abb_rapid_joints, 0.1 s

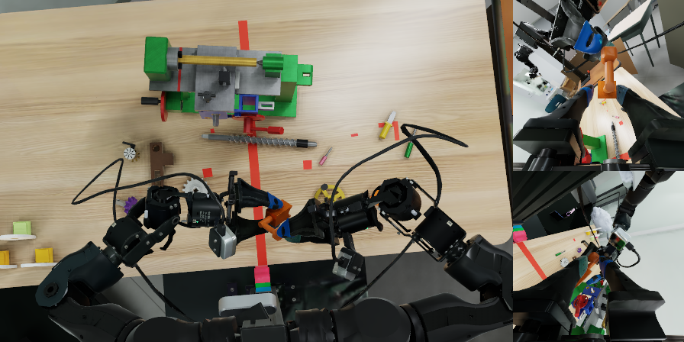R joints 46 76 -58 120 -23 22 58, 159 -44 341, -19 91 -37, 25 41 88, 18. L joints -38 -50 66 104 4 -27 -40, 196 -36 298, -13 -99 -9, -73 16 -66, 36. Camera 175 0 1470, 8 -1 -100, -9 -100 0
T_ROB_R: MoveAbsJ [46.2,76.3,-57.8,120.4,-23.5,21.6,58.0], vmax, fine, tool0;
T_ROB_R: g_MoveTo 18.0;
T_ROB_L: MoveAbsJ [-38.1,-50.0,66.5,104.3,3.9,-27.5,-39.8], vmax, fine, tool0;
T_ROB_L: g_MoveTo 36.2;

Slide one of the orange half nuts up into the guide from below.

T_ROB_R: MoveAbsJ [46.2,76.3,-57.8,120.4,-23.5,21.5,58.0], vmax, fine, tool0;
T_ROB_R: g_MoveTo 0.0;
T_ROB_L: MoveAbsJ [-38.5,-53.0,66.2,103.8,3.9,-27.5,-42.7], vmax, fine, tool0;
T_ROB_L: g_MoveTo 37.1;
